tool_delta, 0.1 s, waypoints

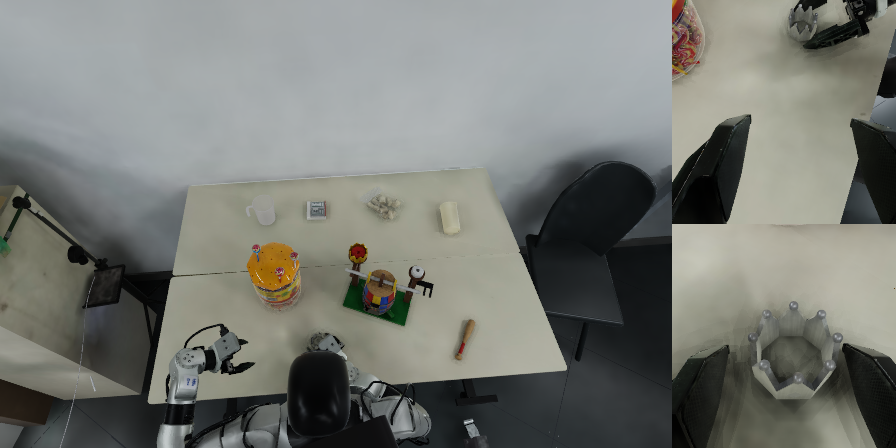R -52 1146 349, -56 43 71, 78 1 62, 62. L -235 1023 282, 70 64 32, 43 -1 -90, 56. Camera 1159, 0 82 57, 100 0 0

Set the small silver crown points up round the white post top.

R500500500500500499501 L500500500499500500501
